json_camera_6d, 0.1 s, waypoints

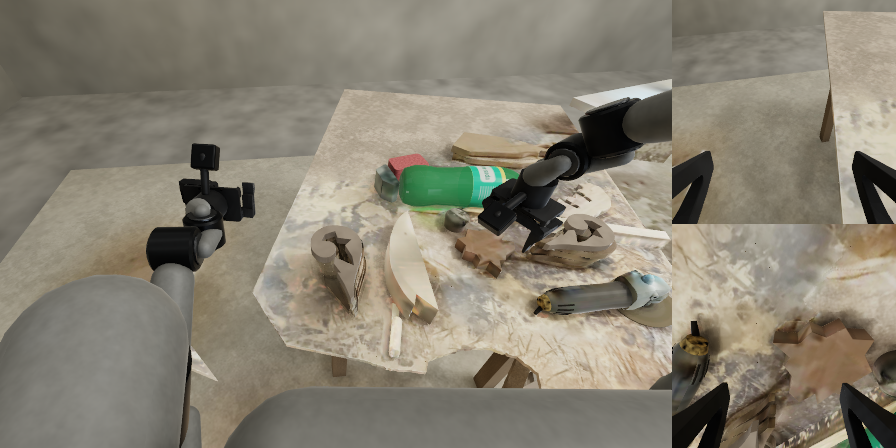R 328 21 629, 0 72 69, -57 -57 59, 71. L -218 -77 684, 8 -45 89, 100 7 -5, 89. Base. Camera 598, 1 -70 -71
{"right": {"position": [0.328, 0.021, 0.629], "rotation": [-0.821, 0.394, -0.414, -0.572, -0.568, 0.592], "gripper": 0.071}, "left": {"position": [-0.218, -0.077, 0.684], "rotation": [0.037, -0.888, -0.458, 0.996, 0.069, -0.054], "gripper": 0.089}, "base": [0.000, 0.000, 0.000]}

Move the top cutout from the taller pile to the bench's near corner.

{"right": {"position": [0.311, 0.019, 0.625], "rotation": [-0.786, 0.433, -0.442, -0.619, -0.548, 0.563], "gripper": 0.072}, "left": {"position": [-0.218, -0.077, 0.684], "rotation": [0.038, -0.893, -0.448, 0.996, 0.069, -0.051], "gripper": 0.089}, "base": [0.000, 0.000, 0.000]}
